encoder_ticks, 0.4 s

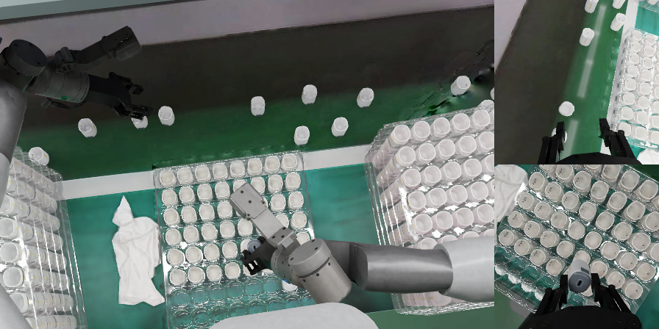R joints 35 36 -79 -127 107 37 -73, 251 8 124, 28 31 -91, 56 -82 -10, 30. L joints -79 35 102 -46 -56 17 -65, 547 185 157, 5 -62 -79, -92 -33 20, 46. Camera 127 38 1160, 26 -3 -96, -12 -99 0
2448,2461,1154,604,3268,2471,1215,30,1147,2447,3213,1527,1416,2238,1308,46

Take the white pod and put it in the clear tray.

2617,2373,947,629,3396,2294,1143,20,1161,2455,3235,1483,1463,2205,1388,47
